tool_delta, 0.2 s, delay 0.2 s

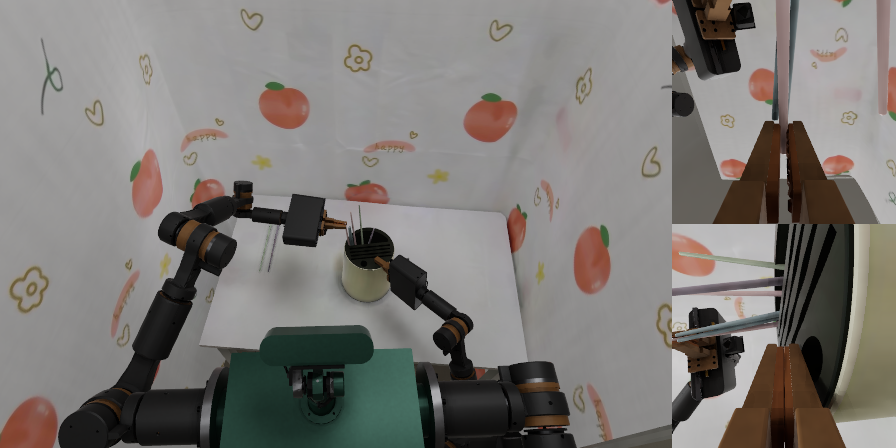R 106 1001 568, -67 16 72, 11 99 -12, 0. L 2 907 628, 99 1 -15, 15 -8 99, 2. Camera 1207, -1 82 57, 100 2 0

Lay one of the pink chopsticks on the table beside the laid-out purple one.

R500502501497501499500 L474500498500500499498
